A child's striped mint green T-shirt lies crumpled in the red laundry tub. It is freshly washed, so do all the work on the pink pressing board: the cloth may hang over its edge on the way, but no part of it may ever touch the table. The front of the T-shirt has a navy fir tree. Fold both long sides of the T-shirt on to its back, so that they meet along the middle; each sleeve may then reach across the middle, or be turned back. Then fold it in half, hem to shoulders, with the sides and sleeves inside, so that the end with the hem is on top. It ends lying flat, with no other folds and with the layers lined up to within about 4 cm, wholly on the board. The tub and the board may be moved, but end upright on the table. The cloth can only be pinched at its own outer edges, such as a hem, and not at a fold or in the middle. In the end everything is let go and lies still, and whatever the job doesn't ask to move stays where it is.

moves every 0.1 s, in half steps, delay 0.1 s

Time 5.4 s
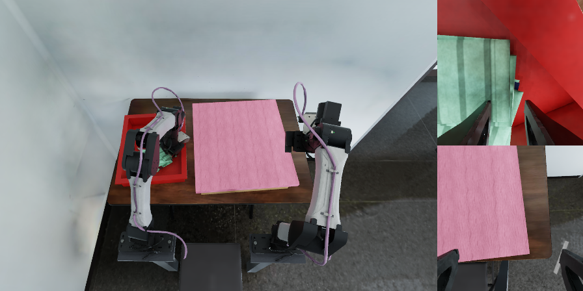C558 R573675363501588548600499499090 L449740386484598487578504438031

L499520506499496493500
L500514503499496493500
L500512503499498493500
L500512503501496494500
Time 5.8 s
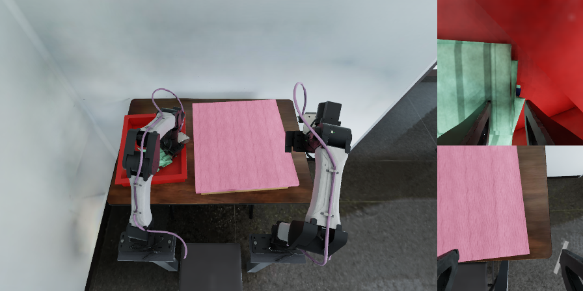C558 R573675363501588548600499499090 L449741386485598487578504438031

L501512502501496494500
L500510500
L502508499
L501504502
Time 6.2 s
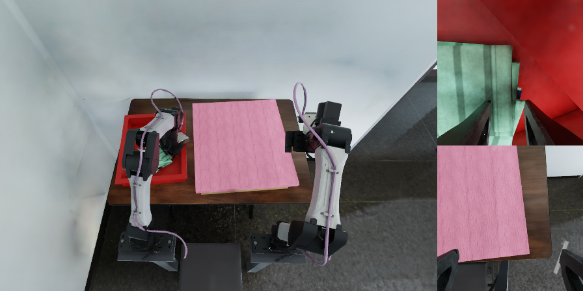C558 R573675363501588548600499499090 L449742387487598487579502439031

L502504499
L502508499
L500514500
L500512500
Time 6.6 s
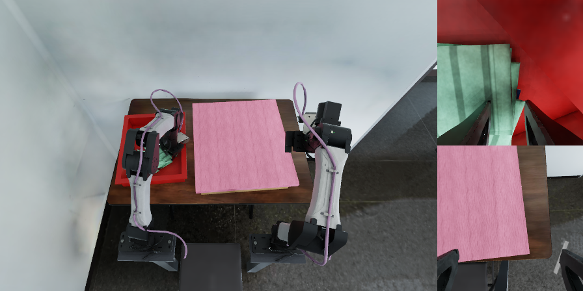C558 R573675363501588548600499499090 L449743387488598487579502439031

L500510500
L499508498
L499508498
L500508497
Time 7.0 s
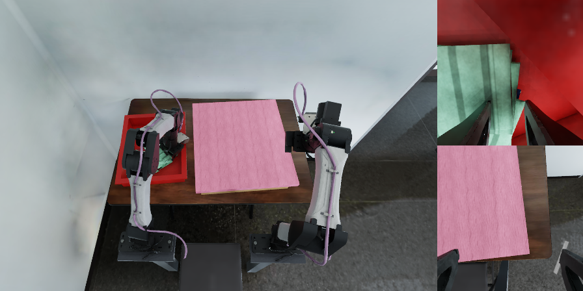C558 R573675363501588548600499499090 L449743387488598488579502439031

L500506497
L500506497
L500506497
L500502497
L500498497
L500496497
L500492497
L500492497497500500470
L500492497497500500470
L500494497498500501488
L500492500500500500489
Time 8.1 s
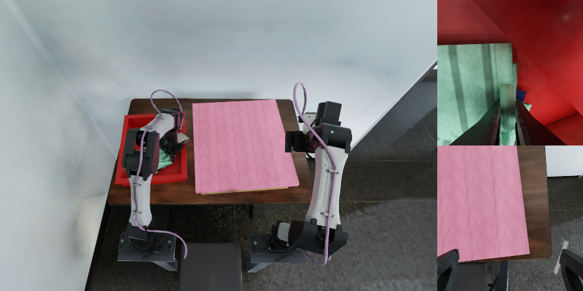C558 R573675363501588548600499499090 L449743387488598487579502439012

L500492500500500500489
L500492500
L500492500
L501494502
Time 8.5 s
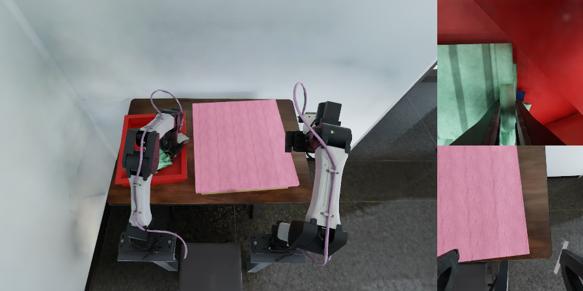C558 R573675363501588548600499499090 L449743386488598487579502439012

L500494503
L500494503
L500494503
L500494503
L500494503
L500496503
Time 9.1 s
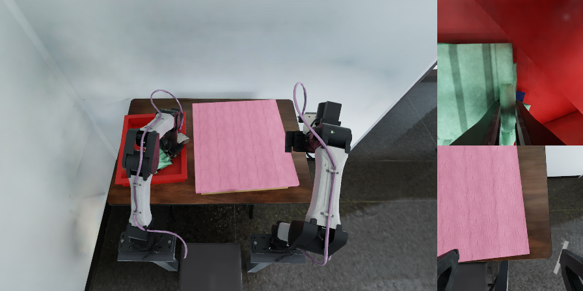C558 R573675363501588548600499499090 L449743386488598486579501439012

L500496503
L500496503
L500496503
L500496503
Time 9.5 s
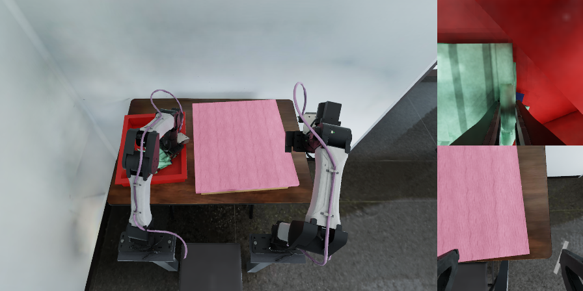C558 R573675363501588548600499499090 L449743386488598487579502439012

hold
hold
hold
hold
R492500499503498497460 L498468501506506498490
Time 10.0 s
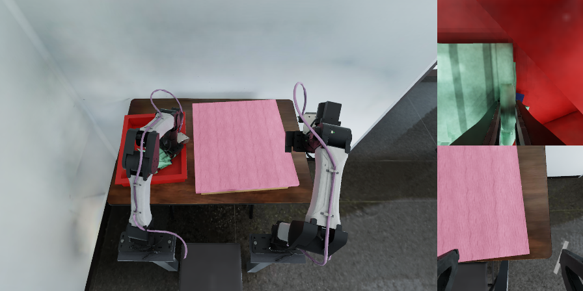C558 R573675363501588548600499499090 L449743387488598487579502439012

R484502500506496495460 L498438501511512494490
R477502500509494492477 L497410503517516492490
R474494503517494492500 L495390507524522491490
R475490507519496492500 L492388509528526490490
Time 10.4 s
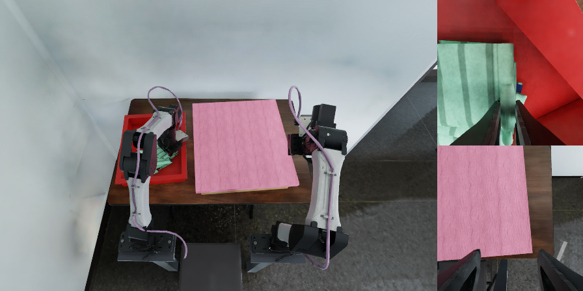C558 R569678362501588548600497503049 L448734387490599493576503436012

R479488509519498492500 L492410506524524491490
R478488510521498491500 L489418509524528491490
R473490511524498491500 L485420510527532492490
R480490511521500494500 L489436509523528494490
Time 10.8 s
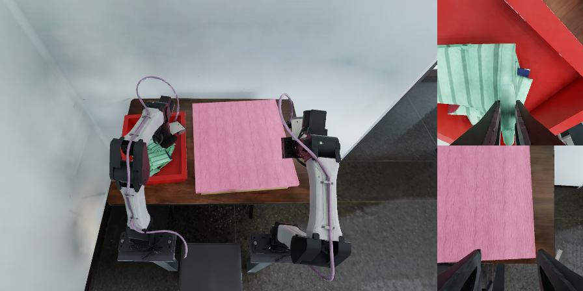C558 R564679361502584554599493508049 L445720388494600506569509428012

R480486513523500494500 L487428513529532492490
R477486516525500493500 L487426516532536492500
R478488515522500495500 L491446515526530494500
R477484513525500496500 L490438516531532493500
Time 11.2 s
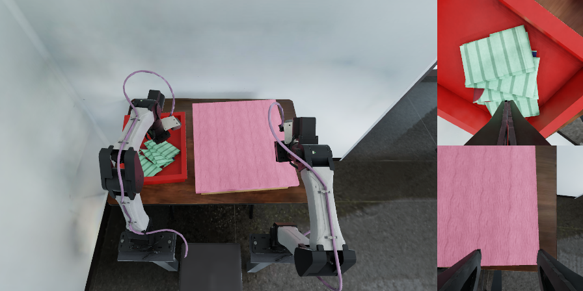C558 R559680361502581559599489512049 L441709390499598519560516422000

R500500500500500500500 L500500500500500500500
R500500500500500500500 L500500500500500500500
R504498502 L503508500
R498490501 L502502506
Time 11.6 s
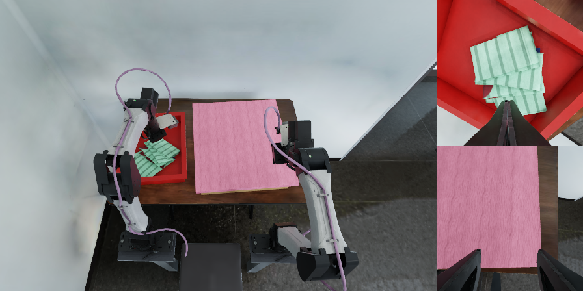C558 R559681361503580559599488511049 L440707389500598521558517420000

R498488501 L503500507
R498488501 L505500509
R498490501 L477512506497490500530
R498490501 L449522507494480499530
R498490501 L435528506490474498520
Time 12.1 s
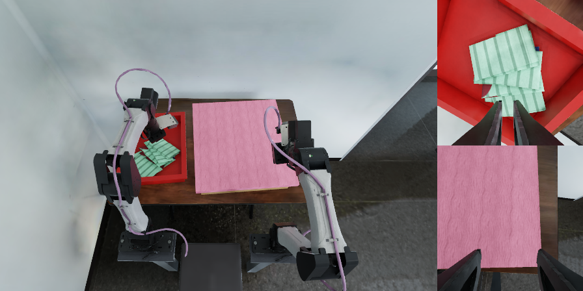C558 R559681361503580559599488511049 L438708389500598520560516422029

R498490501 L427538502487470497500
R498490501 L429540501486468496500
R498490501 L439538500489472496500
R498494501 L442546501488470494500
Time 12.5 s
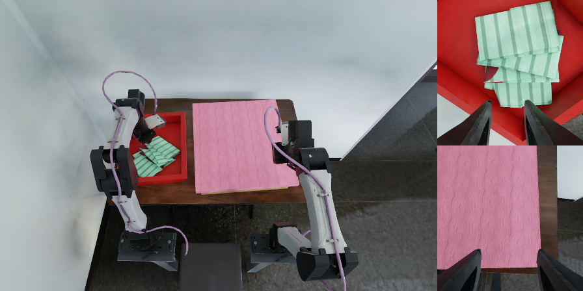C558 R559680361503580560599488511049 L425713389498599513573510432030

L447548501488470494500
L450550502488472494500
L468536502492480496500
L476530502495484497500
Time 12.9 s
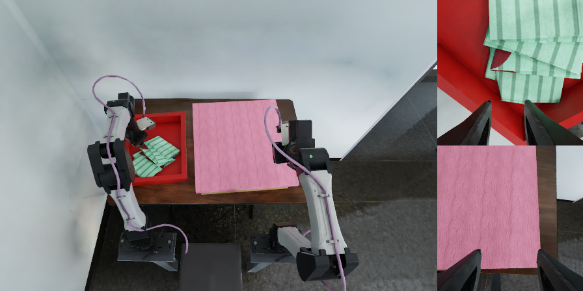C558 R559680361503579561599488510049 L416720388498600505582504443030

L483526504497486497500
L478530505495484497500
L478532505495484497500
L482530507497488497500
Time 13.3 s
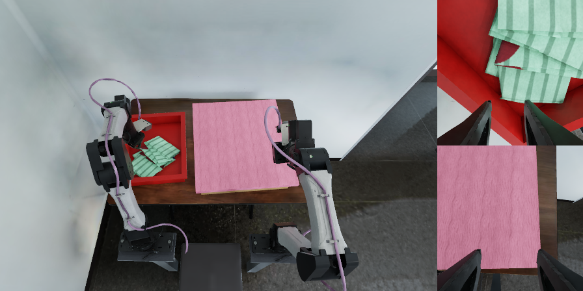C558 R559680361503579561599488511049 L413724388499600502586502448030

L487524506497490497500
L488520504499490498500
L488524504497490497500
L488522504497490497500
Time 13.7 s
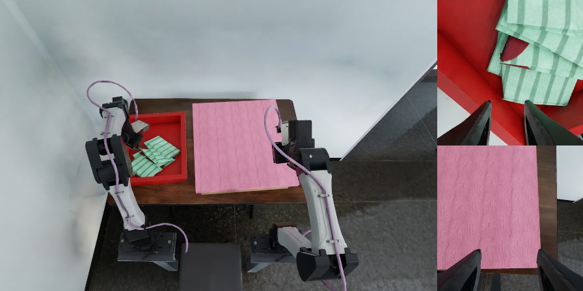C558 R559680361503579561599488511049 L411726388499600501588501452030

L489520506499492498500
L495516507
L498510507
L499510506
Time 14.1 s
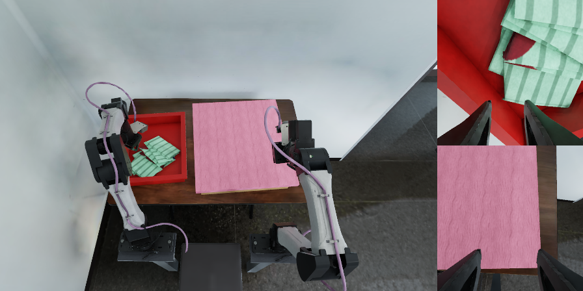C558 R559680361503579561599488511049 L410727388499600500589500454030

L499510506
L499510506
L501510504
L500508503
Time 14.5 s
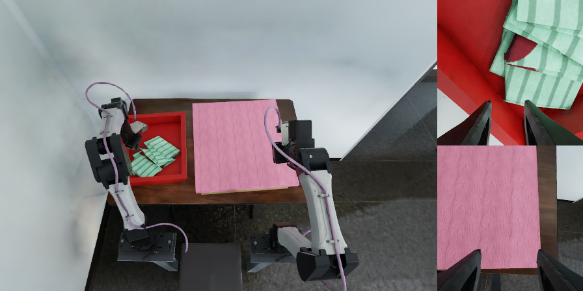C558 R559680361503579561599488511049 L410728388499600500589501455030

hold
hold
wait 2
L499528498
L497550497499502498500
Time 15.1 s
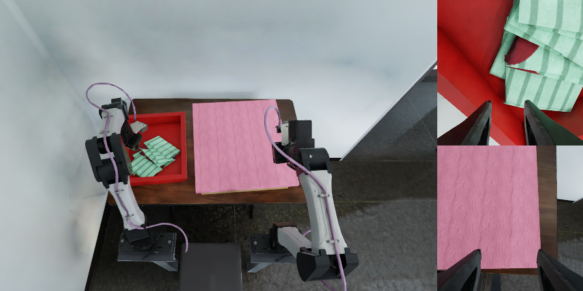C558 R559680361503579561599488511049 L410728389500600501589501455030

L496566495
L496562495
L497550500499502498500
L498538501
